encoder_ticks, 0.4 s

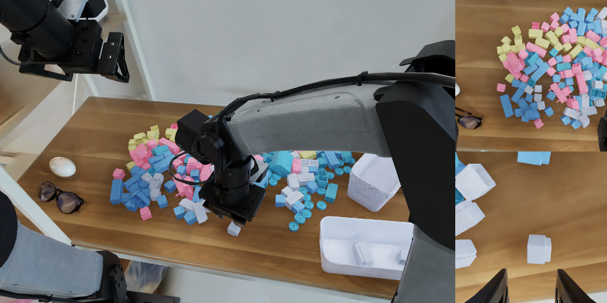R joints 56 102 69 -53 0 77, 184 47 58, 4 6 -100, -34 -94 -7, 36. L joints 12 76 98 -84 6 11, 273 270 315, 48 0 -88, -1 -100 0, 98. Camera -106 -14 559, 67 13 -73, 13 -99 -6
2690,3211,2834,1450,2046,2919,36,2183,2912,3158,1098,2113,2174,98

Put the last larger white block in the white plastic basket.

2692,3284,2834,1464,2048,2925,33,2183,2912,3158,1098,2113,2174,98
